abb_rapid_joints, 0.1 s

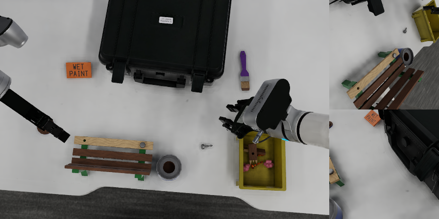R joints 41 83 -159 -67 -56 -21 115, 370 -117 89, 24 54 -81, 89 -45 -3, 28. L joints -49 -83 111 29 -101 -103 39, 275 214 207, -33 -61 -72, -34 -63 69, 22. Camera 156 3 975, 23 2 -97, 10 -99 0
T_ROB_R: MoveAbsJ [40.6,82.9,-159.2,-66.7,-56.3,-20.5,114.7], vmax, fine, tool0;
T_ROB_R: g_MoveTo 27.7;
T_ROB_L: MoveAbsJ [-48.6,-82.8,110.9,28.6,-100.8,-103.0,39.2], vmax, fine, tool0;
T_ROB_L: g_MoveTo 22.0;

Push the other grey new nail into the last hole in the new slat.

T_ROB_R: MoveAbsJ [40.3,83.0,-159.4,-67.0,-55.4,-19.3,114.3], vmax, fine, tool0;
T_ROB_R: g_MoveTo 27.8;
